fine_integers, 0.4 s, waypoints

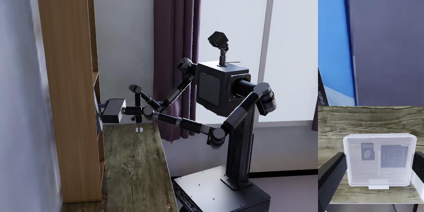R 525 -319 118, 0 0 -100, -35 -94 0, 52. L 951 119 481, 84 -55 -3, 52 82 -23, 68. Base. Head -7 39. Camera 1241 1509 1006, -41 -85 -34, -90 43 0
52481,-31869,11772,-30898,5510,81,5206,95132,11897,48074,2781,16130,-6285,6751,0,0,0,-1193,6777

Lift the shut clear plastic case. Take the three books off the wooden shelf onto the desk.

52513,-31828,11765,-30805,5709,55,4726,95145,11868,48363,2751,16101,-6314,2628,0,0,1,-1192,6761
